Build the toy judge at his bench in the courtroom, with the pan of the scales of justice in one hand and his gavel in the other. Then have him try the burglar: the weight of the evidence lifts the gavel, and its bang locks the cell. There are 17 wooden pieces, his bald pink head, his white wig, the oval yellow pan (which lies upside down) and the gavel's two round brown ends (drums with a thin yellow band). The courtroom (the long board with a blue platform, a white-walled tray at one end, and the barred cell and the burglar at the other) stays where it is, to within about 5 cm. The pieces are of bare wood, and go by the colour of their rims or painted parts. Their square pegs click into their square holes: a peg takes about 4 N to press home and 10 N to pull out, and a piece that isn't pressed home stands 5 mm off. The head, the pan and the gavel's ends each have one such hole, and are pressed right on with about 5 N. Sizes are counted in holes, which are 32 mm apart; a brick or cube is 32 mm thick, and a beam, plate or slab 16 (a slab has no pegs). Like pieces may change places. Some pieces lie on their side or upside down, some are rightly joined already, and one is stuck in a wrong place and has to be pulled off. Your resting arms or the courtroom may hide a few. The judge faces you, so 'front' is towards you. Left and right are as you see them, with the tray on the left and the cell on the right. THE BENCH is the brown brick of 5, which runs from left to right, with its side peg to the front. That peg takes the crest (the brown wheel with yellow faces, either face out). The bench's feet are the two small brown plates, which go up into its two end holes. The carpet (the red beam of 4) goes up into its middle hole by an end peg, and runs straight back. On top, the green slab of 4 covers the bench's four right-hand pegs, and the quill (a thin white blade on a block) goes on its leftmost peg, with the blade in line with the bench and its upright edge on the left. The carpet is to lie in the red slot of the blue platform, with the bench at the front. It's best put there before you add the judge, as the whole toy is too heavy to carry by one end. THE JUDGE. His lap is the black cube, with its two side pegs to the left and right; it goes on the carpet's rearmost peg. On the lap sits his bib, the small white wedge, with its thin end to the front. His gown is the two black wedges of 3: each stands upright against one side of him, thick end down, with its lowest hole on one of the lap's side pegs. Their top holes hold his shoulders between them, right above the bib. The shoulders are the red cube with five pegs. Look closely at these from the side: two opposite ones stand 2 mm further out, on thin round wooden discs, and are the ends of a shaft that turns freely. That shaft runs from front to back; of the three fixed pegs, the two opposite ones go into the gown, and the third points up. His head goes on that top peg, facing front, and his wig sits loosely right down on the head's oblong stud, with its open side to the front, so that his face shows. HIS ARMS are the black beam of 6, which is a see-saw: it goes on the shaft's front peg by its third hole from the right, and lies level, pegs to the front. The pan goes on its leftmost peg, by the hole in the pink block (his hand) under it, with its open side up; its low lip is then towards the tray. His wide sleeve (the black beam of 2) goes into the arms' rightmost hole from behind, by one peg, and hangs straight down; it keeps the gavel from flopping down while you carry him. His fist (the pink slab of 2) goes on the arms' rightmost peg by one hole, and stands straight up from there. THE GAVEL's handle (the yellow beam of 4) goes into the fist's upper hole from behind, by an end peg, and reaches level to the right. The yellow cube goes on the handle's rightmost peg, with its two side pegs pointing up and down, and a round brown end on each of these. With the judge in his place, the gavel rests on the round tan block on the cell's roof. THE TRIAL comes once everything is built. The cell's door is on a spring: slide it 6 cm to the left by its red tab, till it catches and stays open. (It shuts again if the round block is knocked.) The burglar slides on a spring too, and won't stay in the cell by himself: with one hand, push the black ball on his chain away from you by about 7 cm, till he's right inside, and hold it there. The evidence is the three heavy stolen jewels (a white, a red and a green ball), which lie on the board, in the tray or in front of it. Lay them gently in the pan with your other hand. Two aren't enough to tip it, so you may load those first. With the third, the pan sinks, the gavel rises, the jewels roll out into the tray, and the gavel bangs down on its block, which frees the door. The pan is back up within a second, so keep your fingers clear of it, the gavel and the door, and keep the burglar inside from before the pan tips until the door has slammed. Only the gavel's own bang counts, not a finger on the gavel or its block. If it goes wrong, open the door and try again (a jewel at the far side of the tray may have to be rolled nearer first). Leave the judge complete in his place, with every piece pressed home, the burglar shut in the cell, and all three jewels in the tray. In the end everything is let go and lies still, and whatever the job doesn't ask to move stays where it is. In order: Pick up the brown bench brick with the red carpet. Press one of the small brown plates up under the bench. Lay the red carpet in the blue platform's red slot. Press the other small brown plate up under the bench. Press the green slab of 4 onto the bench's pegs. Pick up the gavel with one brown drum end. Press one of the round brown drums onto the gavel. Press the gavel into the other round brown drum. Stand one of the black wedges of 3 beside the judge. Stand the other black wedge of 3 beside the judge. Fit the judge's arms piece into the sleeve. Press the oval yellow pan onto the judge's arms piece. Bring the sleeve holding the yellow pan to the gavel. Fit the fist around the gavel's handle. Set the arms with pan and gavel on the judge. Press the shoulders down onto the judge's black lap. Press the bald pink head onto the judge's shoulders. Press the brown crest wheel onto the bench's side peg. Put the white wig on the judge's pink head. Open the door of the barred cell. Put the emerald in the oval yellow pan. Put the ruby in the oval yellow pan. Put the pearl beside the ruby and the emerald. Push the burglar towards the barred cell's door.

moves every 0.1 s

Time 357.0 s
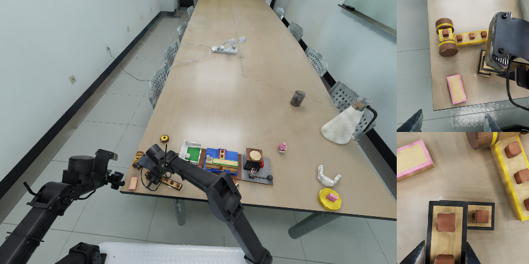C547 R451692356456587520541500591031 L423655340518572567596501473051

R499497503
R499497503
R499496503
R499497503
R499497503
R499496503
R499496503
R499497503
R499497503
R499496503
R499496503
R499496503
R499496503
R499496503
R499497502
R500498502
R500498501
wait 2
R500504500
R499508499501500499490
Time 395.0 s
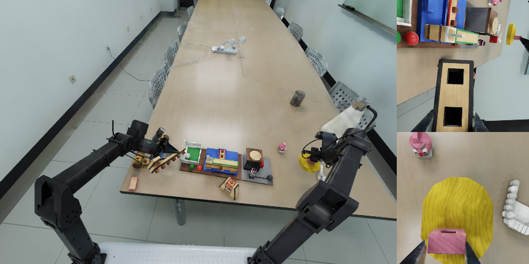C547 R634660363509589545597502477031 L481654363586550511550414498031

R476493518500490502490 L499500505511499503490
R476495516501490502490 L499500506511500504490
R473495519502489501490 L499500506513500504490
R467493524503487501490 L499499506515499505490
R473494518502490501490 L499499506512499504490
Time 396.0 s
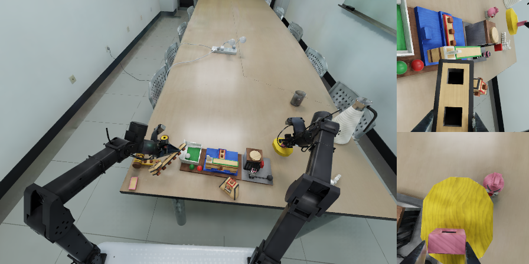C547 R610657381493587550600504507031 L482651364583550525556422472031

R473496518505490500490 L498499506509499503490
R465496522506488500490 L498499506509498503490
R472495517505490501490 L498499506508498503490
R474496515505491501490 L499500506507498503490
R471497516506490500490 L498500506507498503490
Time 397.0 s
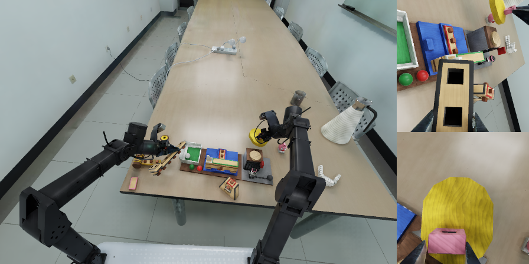C547 R583659395479580557594501535031 L481650365581549531558428462031

R470492512508490501490 L499501505
R471492509508491501490 L499501505
R467493508509490501490 L499502504
R459493510510488501490 L499502504
R468492509508490502490 L499502504
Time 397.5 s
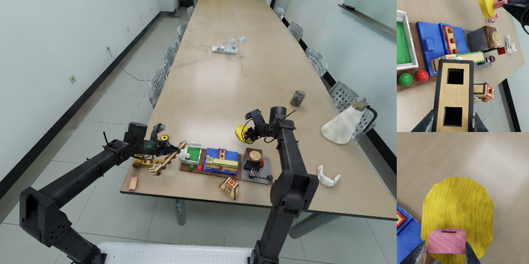C547 R567659400469574560588498548031 L481650365581549531558428462031

R471492506508491502490 L498501505
R467494504509490502490 L498501505
R459494504510488502490 L499501504
R467491504509490502490 L499501503
R470491502509491502490 L499501503
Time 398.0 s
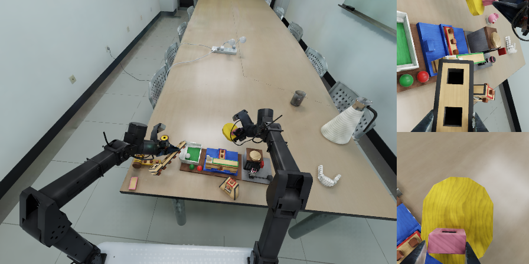C547 R553660402459567562581495559031 L481650365581549532559428462031

R467492499510490502490 L499501503
R459493498510488502490 L499501504
R468491499509490502490 L499501503
R470491496509491503490 L499501502
R467492493509491503490 L499501502
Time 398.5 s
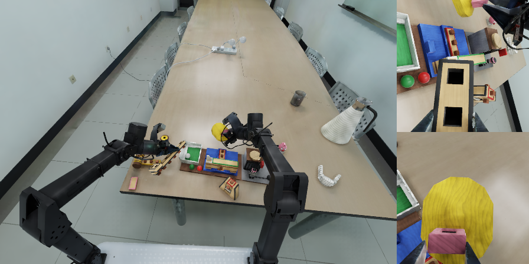C547 R539661401450560562573490568031 L481650366581549533559429462031

R459492491510489504490 L499501502
R468491493508491503490 L499501502
R472491491508492504490
R470492487508492504490
R463492483508490505490
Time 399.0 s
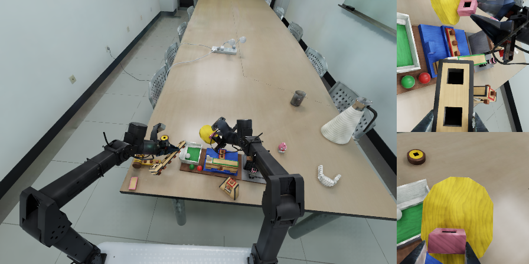C547 R523662395440552560564487576031 L481650366580549533559429462031

R471491488507492505490
R475491485507493506490
R474493480507493506490
R468493475507491507490
R475492482506493506490
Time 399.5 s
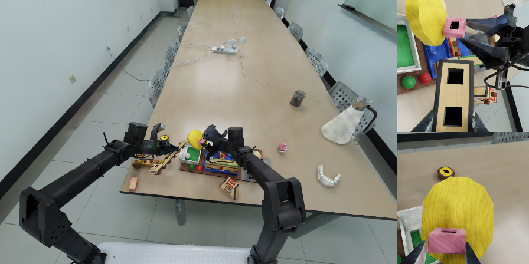C547 R510663387430543556556486581031 L481650366580549533559429462031

R482493479504495507490
R485496472502497509490
R482498465502496510490
R486495476502497508490
R491494476501498509490
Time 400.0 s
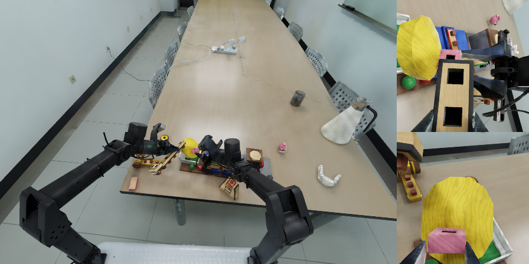C547 R504665374424536554555491583031 L481650366580549533559429462031

R494496472500499510490
R493497469499499510490
R494494478500499507490
R492487491501499505490
R490484499502499504490
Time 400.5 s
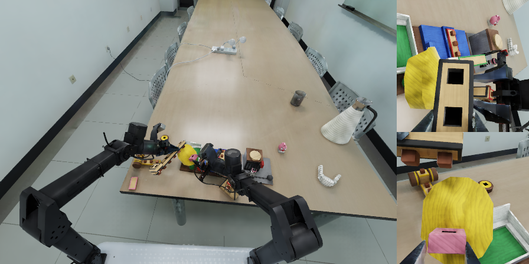C547 R501665364420529552555500584031 L481650366580549533559429462031

R489483502502500503490
R491484503
R494487503
R495489503
R496490503
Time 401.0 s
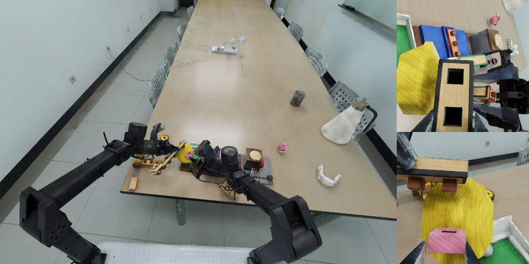C547 R497660365420527553555500584031 L481650366580549533559429462031

R495490503
R495491503
R497493503
R499496502
R500498501
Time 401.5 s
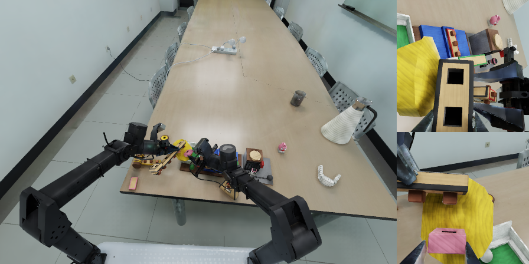C547 R496658366420527553555499584031 L481650366580549533559429462031

R500497501
R500497501
R500497501
R500497501
R500497501
R500497501
R500498501
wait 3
R497499501499500501490
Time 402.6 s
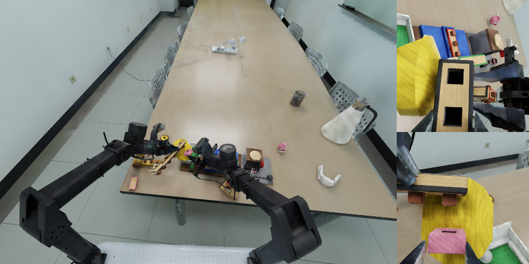C547 R496658366420527553555499583031 L481650366580549533559429462031

R495499502499500502490
R494498502
R496496502
R496494502
R496495502
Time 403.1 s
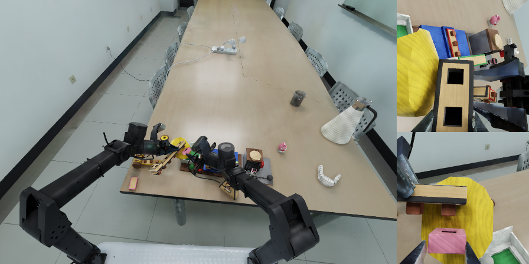C547 R494656368419526553555501583031 L481650366580549533559429462031

R496496502
R496495502
R498497501
hold
hold
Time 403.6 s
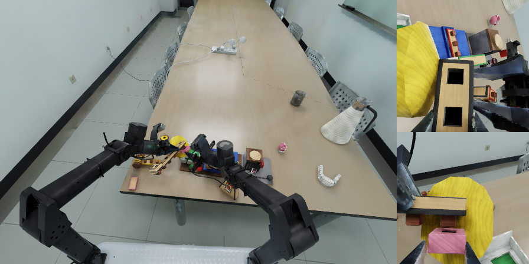C547 R493655368419526553555501583031 L481650366580549533559429462031

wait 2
R499500500
hold
R498499500
R498498501
R498497501
R498498501
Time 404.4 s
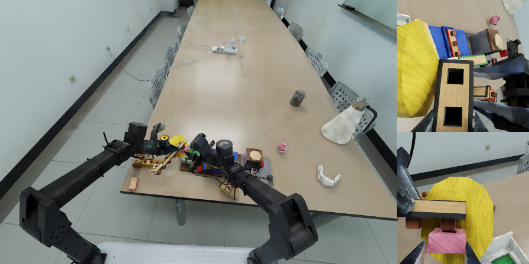C547 R492654369419526553555501583031 L481650366580549533559429462031

R499498500
R500498500
R499498499
R497498498
R497499500
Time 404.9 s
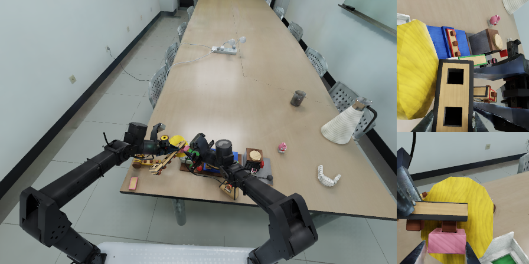C547 R492654369419527553555501584031 L481650366580549533559429462031

R498500503
R501498504
R503496504
R503495500
R501495496
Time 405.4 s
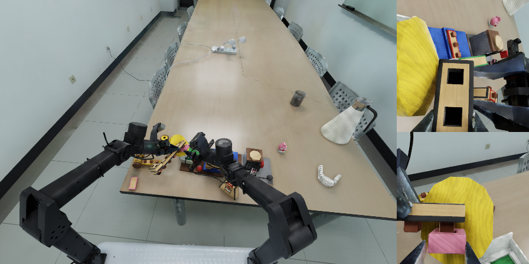C547 R492654370419527553555502583031 L481650366580549534560430462031

R499496496
R496498496
R496500499
R498500503
R500498503
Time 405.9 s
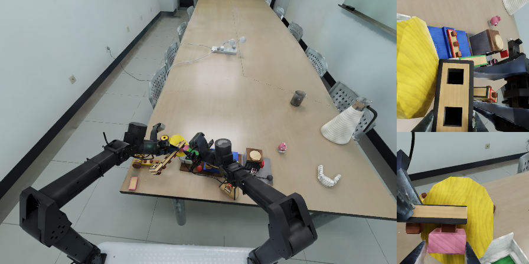C547 R491654369420527553555501583031 L481650366580550534560429462031

R503497502
R501498500
R499498499
R497489500504499502490 L503504494497502500490
R495481501506499503490 L505509490495504500490
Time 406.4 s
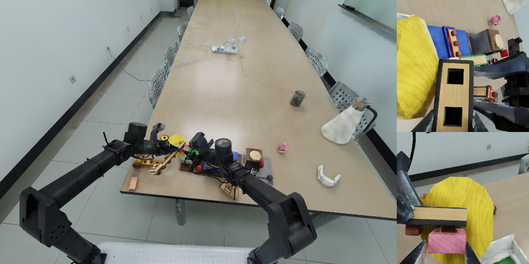C547 R491653369419526552554502584031 L481650366580550533560429462031

R495477501507499503490 L505511488494504500490
R494473501508499504490 L506512485493505501490
R493470501510498505490 L507514483492506501490
R494468501511498505490 L507515483491506501490
R494467502511498505490 L507516482491506501490
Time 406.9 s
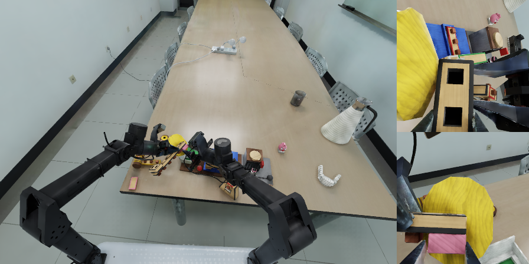C547 R491652369419526552555502584031 L481651365580550532559429462031

R493464502512498506490 L508517480490506501490
R492462501513497506490 L509518479489507501490
R492462501513497506490 L508519479489507501490
R492463501513497506490 L508519479490507501490
R492464500513497506490 L508519479490507501490
R492464501512497506490 L508519479490507501490
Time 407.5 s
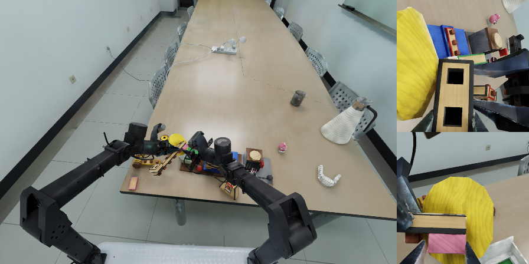C547 R491652370419526553555501584031 L481651366581549533559429462031

R493465501511498506490 L508518480490506502490
R493464501512497506490 L508518479490506502490
R492464501512497506490 L508519479489507502490
R492464500512497506490 L508519479489507502490
R492464500512497506490 L508519479490507501490
R492464500512497506490 L508519478490506501490
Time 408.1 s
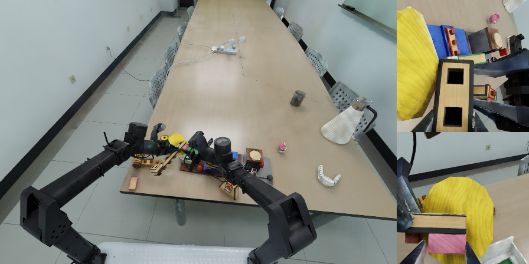C547 R491652370419527553555501584031 L481651366581549532559429462031

R492464500512497506490 L508519478490506501490
R492464500512497507490 L508518479490507502490
R492463501512497507490 L508518479490507502490
R492463501512497507490 L508518479490507502490
R492463501512497507490 L508518479490507502490
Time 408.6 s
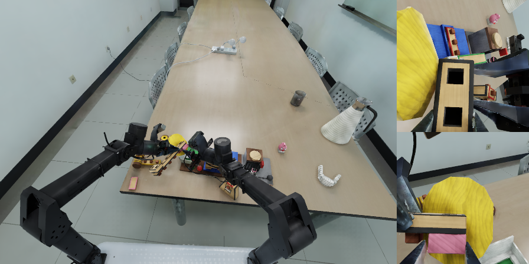C547 R491652370419527552555501584031 L481651366581549532559429462031

R492463501512497507490 L508518479490507502490
R495474500509498505490 L506513485493505501490
R497485500505499503490 L503507492496503501490
R498492500503499501490 L502505495498502501490
R500498500501500500490 L501502498499500501490
R500497500 L501503498
R500496500 L501504498
R500496500502500500514 L501504498
R500496500502500500512 L501503498
R500496500501500500509 L501503498
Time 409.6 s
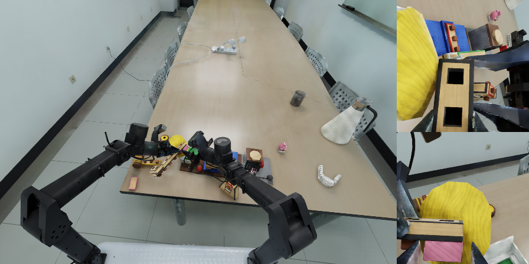C547 R491652370419527553555501584041 L482651364581551531559429462031

R499497500 L499501502
R499497500 L499501502
R499497500 L499501502
R500497500 L499501502
R499497500 L499501502
R509494494 L499500502
R519491488 L499501502
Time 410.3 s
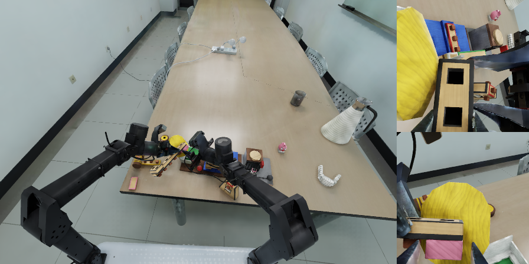C547 R492650369419526553555501583041 L482652365581551531559429463031

R527489481501499500511 L499500502
R530494477500498500511 L499499502
R527496476499498499506 L499499502
R512492471500497499500 L502498507
R497489466501496499500 L504496512502499500490
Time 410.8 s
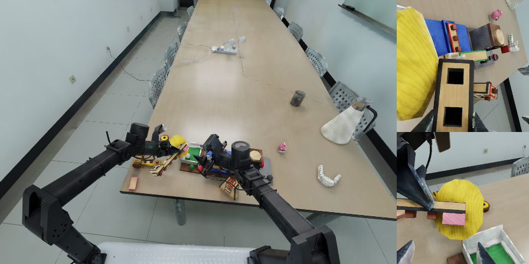C547 R503644358419524553555499584052 L482652366580551530559429463031

R490488463501495500500 L506495515503498500490
R494494476 L504494511503498500490
R491496479500498499500 L506493515503497500490
R487496475500498499500 L509492521504496501490
R485493472501497500500 L509493523504496501490
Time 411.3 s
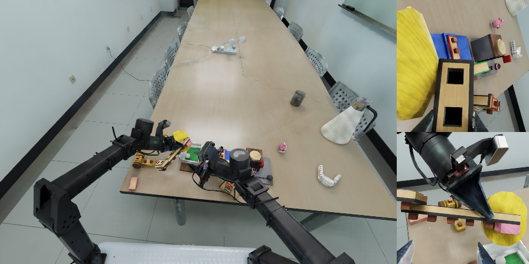C547 R497637345415522549549495587052 L486651372579551534561431461031

R491498484 L505495515502497500490
R489506498 L504495513502497500490
R487509506 L505494513502497500490
R486508508 L505494514502497500490
R488502508 L504495511502497500490
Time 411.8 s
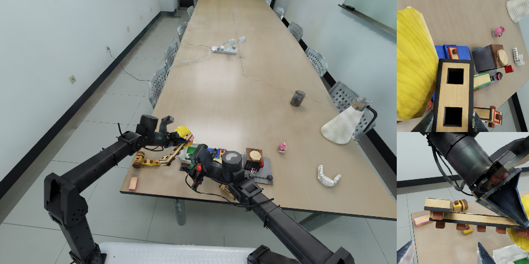C547 R492639344415523548548496587052 L489650378578551537563432461031

R491501506 L502496509502497500490
R493501505 L502495508
R493501505 L502494509
R493502505 L502495509
R493502504 L502496508502498500490
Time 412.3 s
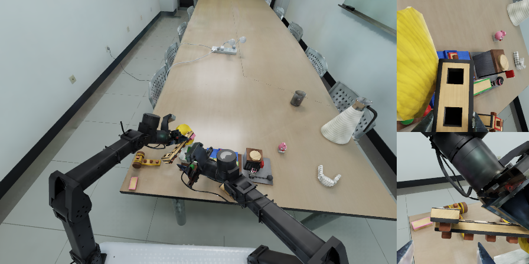C547 R488639346415523548549496587052 L490650380577551538563433461031

R493502504 L502496507502498500490
R496501503 L501495505
R498500502 L500495504
L499496504
L499495504
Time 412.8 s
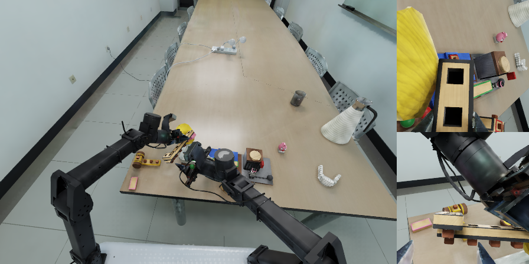C547 R487639347415522548549496587052 L490650381577551539564433461031

L500496503
L500497502
L500498502
L500498502
L500498501
L500498501
L499498502
L499498501
L500498501
L500498501
L500498501
L500498501
L499498501
L499498501
L500498501
L500498501
L500498501
L499498501
L499498501
L500498501
hold
R493503503
R486505507500501501500 L500498501
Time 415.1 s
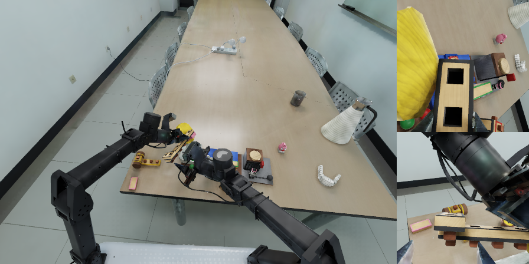C547 R485641348415522548549496587052 L491650382577550540564433461031

R489504505
R491501506
R490499507
R490502506
R492502505
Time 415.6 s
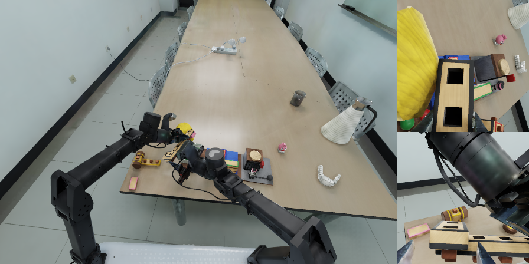C547 R480642351416522549549496587052 L490649382577550540564433461031

R493500504
R494500504
R495500503
R495500503
R495500503
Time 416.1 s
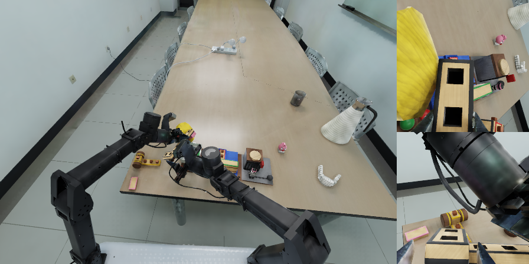C547 R477643352416522549549496587052 L491649382577550540564433461031

R496500503
R498500502
hold
hold
hold
hold
